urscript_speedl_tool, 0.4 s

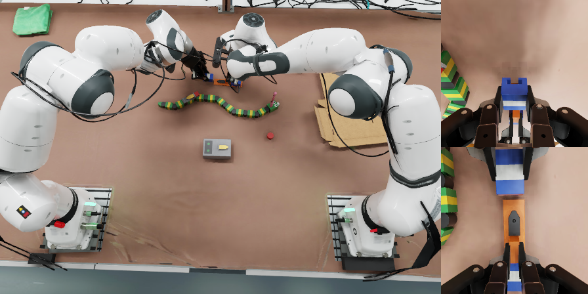R 29 1057 708, -20 98 2, 13 0 99, 12. L -67 1050 716, 45 89 -6, 11 1 99, 29. Camera 1094, -1 94 35, 100 1 0

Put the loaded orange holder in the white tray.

speedl(in_tool([0.000, 0.000, 0.000, 0.00, 0.00, 0.00]), a=5) # right
rq_move(254) # right
speedl(in_tool([0.004, 0.001, 0.027, 0.00, 0.00, 0.03]), a=5) # left
rq_move(254) # left
